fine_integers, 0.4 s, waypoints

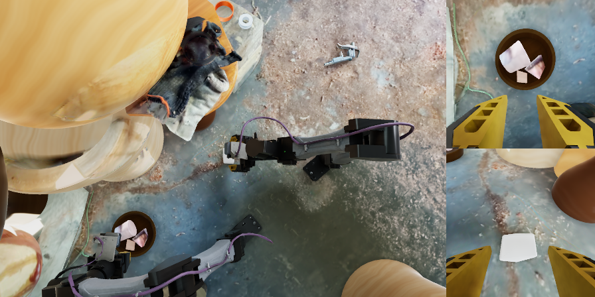R 246 44 43, 50 55 -67, 75 -66 3, 78. L 227 543 124, 15 -16 -98, -68 -73 2, 39. Camera 174 145 994, 11 -9 -99, -64 -77 0
24554,4360,4334,-23705,-10978,-10730,7846,22658,54313,12403,28199,-11060,3033,3909

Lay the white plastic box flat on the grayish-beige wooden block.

25208,5422,1078,-23661,-11265,-10641,7889,22651,54306,12401,28186,-11052,3025,3995
